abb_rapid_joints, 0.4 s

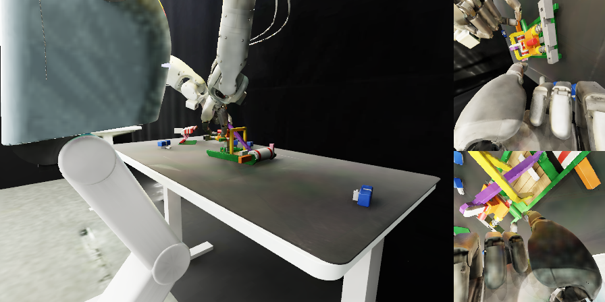R joints 119 -6 -66 102 -138 -23 -17, 400 2 92, 49 11 -87, 12 -99 -5, 22, tips -36 -80 201, -31 -106 199, -18 -75 101, 2 -78 93, 20 -85 82. L joints 102 -38 -44 75 -24 11 -1, 514 118 129, -29 -73 -62, 80 17 -57, 42, tips -50 75 198, -49 127 198, -21 77 100, 0 79 94, 18 86 83. Camera -139 -683 200, 63 75 -19, 77 -64 0
T_ROB_R: MoveAbsJ [119.4,-6.4,-65.8,101.7,-138.3,-23.2,-16.8], vmax, fine, tool0;
T_ROB_R: g_MoveTo 21.9;
T_ROB_R: Set_thumb [-35.8,-80.3,200.5];
T_ROB_R: Set_index [-31.4,-105.8,199.1];
T_ROB_R: Set_middle [-17.5,-75.4,101.5];
T_ROB_R: Set_ring [2.2,-77.7,93.4];
T_ROB_R: Set_little [20.0,-84.8,81.7];
T_ROB_L: MoveAbsJ [102.2,-37.8,-44.4,74.6,-23.6,11.1,-0.9], vmax, fine, tool0;
T_ROB_L: g_MoveTo 42.3;
T_ROB_L: Set_thumb [-49.9,74.9,197.5];
T_ROB_L: Set_index [-49.0,126.7,198.4];
T_ROB_L: Set_middle [-20.6,77.5,100.0];
T_ROB_L: Set_ring [-0.4,79.2,93.9];
T_ROB_L: Set_little [17.9,86.0,82.7];

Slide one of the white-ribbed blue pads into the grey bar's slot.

T_ROB_R: g_MoveTo 24.4;
T_ROB_R: Set_thumb [-35.5,-80.9,200.2];
T_ROB_R: Set_index [-31.2,-105.3,198.8];
T_ROB_R: Set_ring [2.3,-77.5,93.5];
T_ROB_L: MoveAbsJ [104.4,-31.9,-46.9,70.4,-35.3,11.1,3.2], vmax, fine, tool0;
T_ROB_L: g_MoveTo 45.2;
T_ROB_L: Set_thumb [-49.7,75.2,197.4];
T_ROB_L: Set_index [-48.8,126.2,198.3];
